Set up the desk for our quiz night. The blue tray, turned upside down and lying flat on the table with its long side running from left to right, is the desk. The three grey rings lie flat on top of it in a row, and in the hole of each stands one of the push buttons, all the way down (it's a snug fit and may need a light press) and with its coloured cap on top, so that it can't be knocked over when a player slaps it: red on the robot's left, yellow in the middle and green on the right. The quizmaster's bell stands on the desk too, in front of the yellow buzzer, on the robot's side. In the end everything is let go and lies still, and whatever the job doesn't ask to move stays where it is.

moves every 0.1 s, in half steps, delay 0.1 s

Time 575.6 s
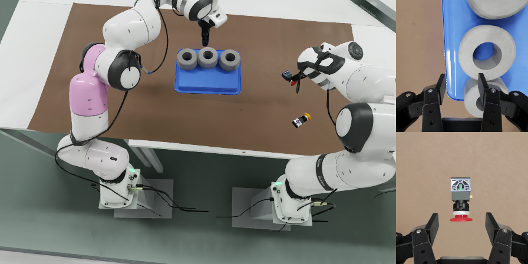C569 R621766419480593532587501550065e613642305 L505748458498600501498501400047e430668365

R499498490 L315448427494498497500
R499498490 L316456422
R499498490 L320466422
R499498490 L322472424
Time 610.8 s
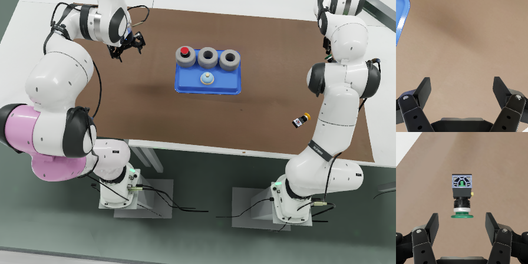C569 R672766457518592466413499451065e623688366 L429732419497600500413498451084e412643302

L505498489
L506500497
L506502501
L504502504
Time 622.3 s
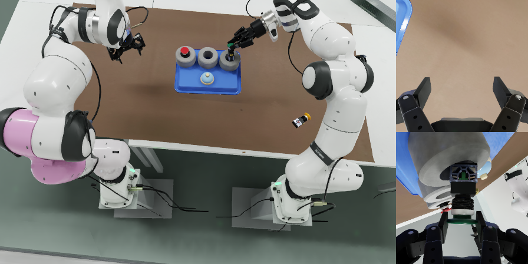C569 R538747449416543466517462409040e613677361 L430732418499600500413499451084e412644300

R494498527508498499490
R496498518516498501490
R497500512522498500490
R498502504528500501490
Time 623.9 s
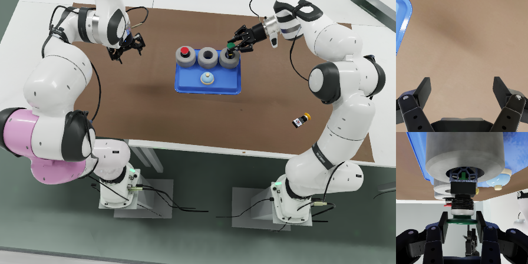C569 R538748449413545483518498402041e613667353 L430732418499600500413499451084e412644300

R503552486497500492490
R503560486497498492490
R503566486497498492490
R503572488497498492490
R503580484501498494490
R502586482505498493490
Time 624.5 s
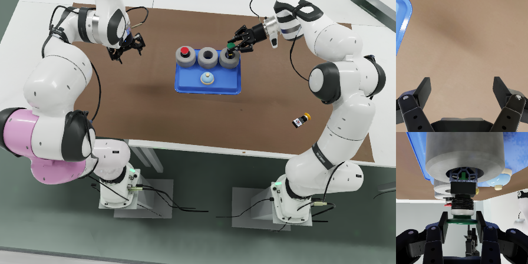C569 R538748449412545483518498402041e613668353 L430732418499600500413499451084e412644300

R504592480507498493490
R500582480510498495490
R499544486508498497490
R503526492508498495490
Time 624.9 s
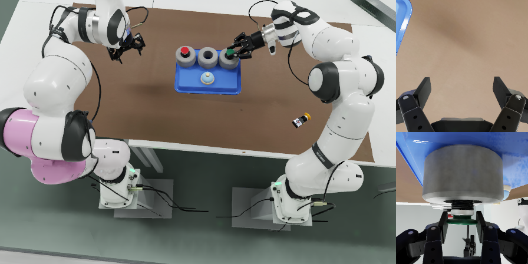C569 R538757447412545485518502402041e613669354 L430732418499600500413499451084e412644300

R503524494505500493490
R503524494503500494490
R503524494503500494490
R503524494503500494490
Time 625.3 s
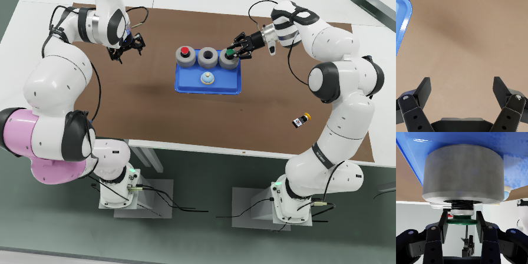C569 R538757447412545485519503402041e613668354 L430732418499600500413499451084e412644300

R503524494503500494490
R503524494503500494490
R504516496501500494490
R504506496501500494490
R502502496501500494490
R502498498501500494490
R502498498501500494524
R504498498501500494524
R504498496501500494524
R504498496501500494518
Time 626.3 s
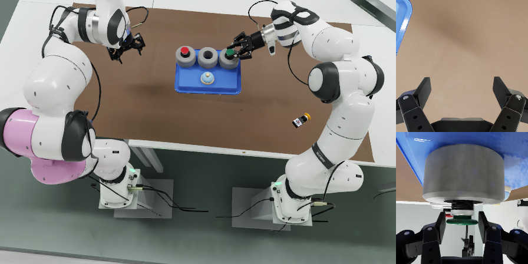C569 R538757448412545485518503402053e613668354 L430732418499600500413499451084e412644300

R503480494501500494506
R501464494
R520440478501498492500
R539422462499496492500
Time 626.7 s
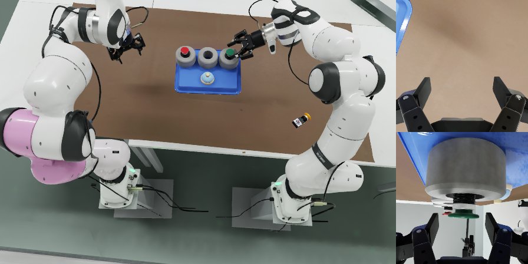C569 R538754448413546486518504402064e613667352 L430732418499600500413499451084e412644300

R582440426499490488500
R621460395499486486500
R649482374499484484500
R658494365501484484500
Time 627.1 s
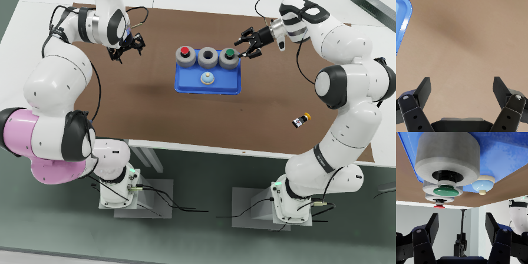C569 R551746438417553482523504403064e615658342 L430732418499600500413499451084e412644300

R654500361503482486500
R648502360505482486500
R644504362505480486500
R642506364505480486500
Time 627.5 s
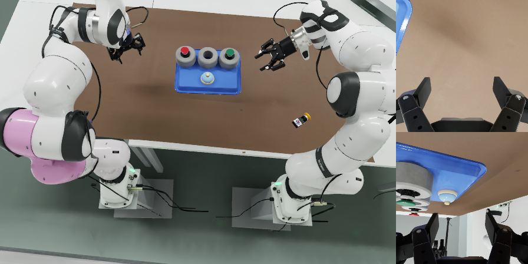C569 R571747422423559477530503405064e617651332 L430732418499600500413499451084e412644300

R642510366505480488500
R641514369503482488500
R641520371503482488500
R639524371503482488500
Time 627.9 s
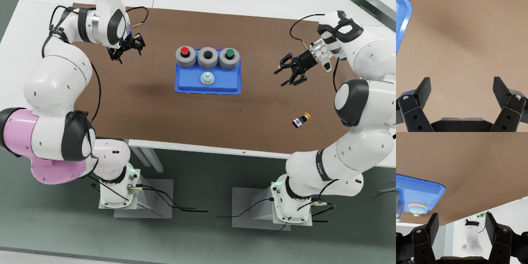C569 R596751401431567471540502408064e618646320 L430732418499600500413499451084e412644300

R637526375505482488500
R633528377505482489500
R622524386503484490500
R611522397503486492500
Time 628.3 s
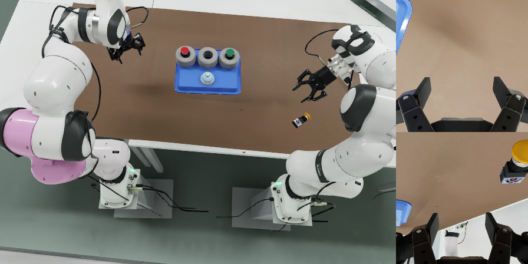C569 R615757385438571467547500412064e619645314 L430732418499600500413499451084e412644300

R585526422503488492500
R565534442503490494500
R541534466504494496500
R524530482502494496500
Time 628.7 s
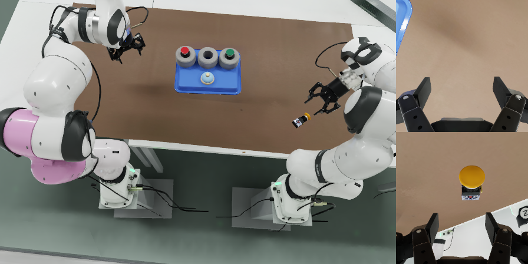C569 R627762373442574465551500414064e620644311 L430732418499600500413499451084e412644300

R517518490
R516508497
R514504499
R514502501
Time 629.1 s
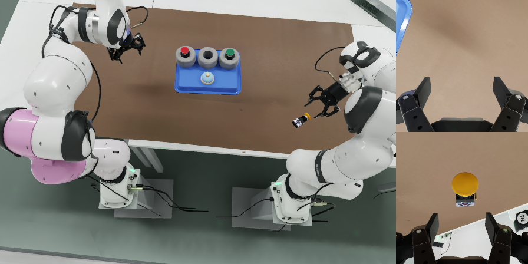C569 R628765372443574465552500414064e620644311 L430732418499600500413499451084e412644300

R514502501
R514502501
R512502501
R510500503
R508500503
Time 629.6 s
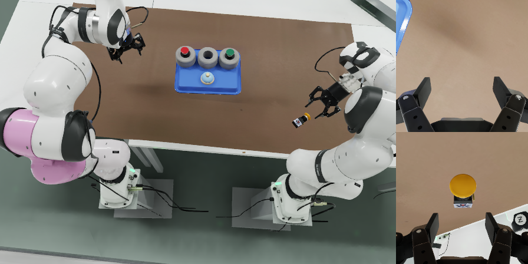C569 R629765371444575464553499415064e620644311 L430732418499600500413499451084e412644300

R507500505
R504500504
R502500504
hold
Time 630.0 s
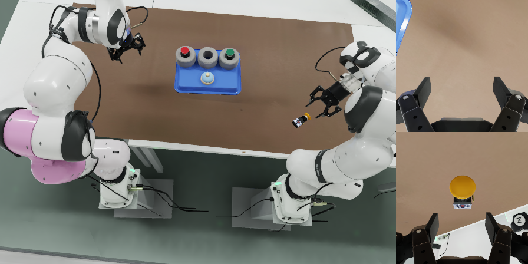C569 R629765371444575465553499415064e621644311 L430732418499600500413499451084e412644300

hold
hold
R498496498
R498496498
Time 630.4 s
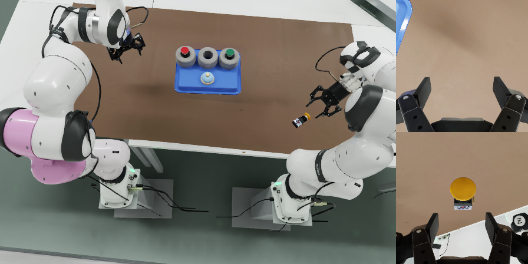C569 R630765372444575464553499415064e621644312 L430732418499600500413499451084e412644300

R498496498
R498496496
R498496498
hold
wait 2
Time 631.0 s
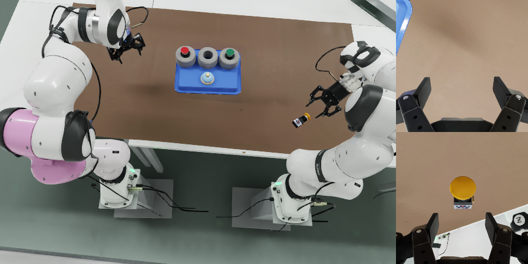C569 R630765372444574464553499415064e621644312 L430732418499600500413499451084e412644300

hold
R500512498
R500524498500498500500
R500542498
R500560498
R500570500
R498574500
R496562500
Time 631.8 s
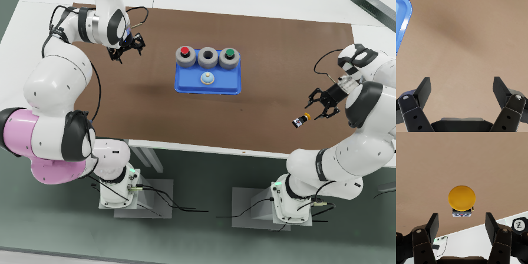C569 R630772371444574463554499416064e623645316 L430732418499600500413499451084e412644300

R494550501
R492532503
R492520505
R490514505
